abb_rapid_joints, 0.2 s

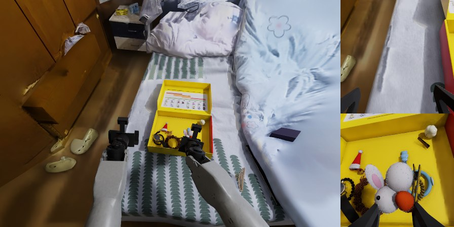R joints 0 -8 30 95 -46 -26 -46, 557 -31 128, 73 1 -69, -18 -96 -20, 37. L joints -6 7 0 -98 1 39 0, 596 277 156, 79 6 -61, -2 -99 -11, 89. Torso joints -452. Base. Camera 161 61 876, 60 -1 -80, -2 -100 -1
T_ROB_R: MoveAbsJ [0.3,-8.2,30.4,94.7,-46.0,-25.9,-45.8], vmax, fine, tool0;
T_ROB_R: g_MoveTo 37.4;
T_ROB_L: MoveAbsJ [-6.1,7.5,0.1,-97.8,0.5,39.1,0.4], vmax, fine, tool0;
T_ROB_L: g_MoveTo 89.1;
Set_torso [-452.2];
Set_base [0.0,0.0,0.0];

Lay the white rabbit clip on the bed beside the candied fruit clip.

T_ROB_R: MoveAbsJ [6.3,-13.2,29.7,101.9,-44.5,-28.8,-41.9], vmax, fine, tool0;
T_ROB_R: g_MoveTo 0.0;
